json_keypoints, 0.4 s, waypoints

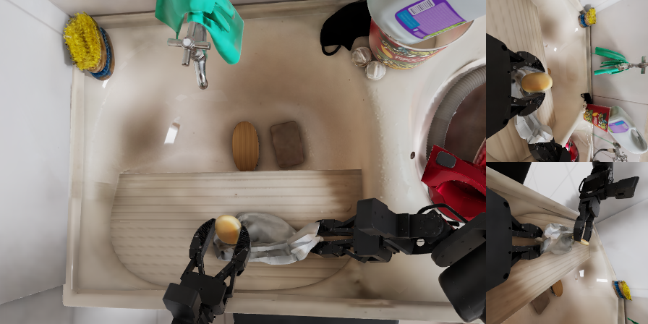R 234 8 -15, -10 84 -53, 94 -9 -32, 13. L 252 165 26, 84 -21 -50, -21 -98 7, 54. Camera 299 -1 850, 10 17 -98, 2 -99 -16
{"right": {"points": [246.3, -92.8, 48.0, 218.5, 9.9, -10.1, 250.0, 7.0, -20.6]}, "left": {"points": [150.8, 190.3, 85.3, 244.1, 128.6, 28.1, 259.3, 201.0, 22.9]}}

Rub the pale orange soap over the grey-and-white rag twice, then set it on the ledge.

{"right": {"points": [246.3, -93.3, 47.7, 222.9, 8.7, -12.2, 245.8, 6.6, -19.8]}, "left": {"points": [149.3, 198.0, 80.3, 246.2, 157.5, 20.1, 253.0, 189.7, 18.3]}}
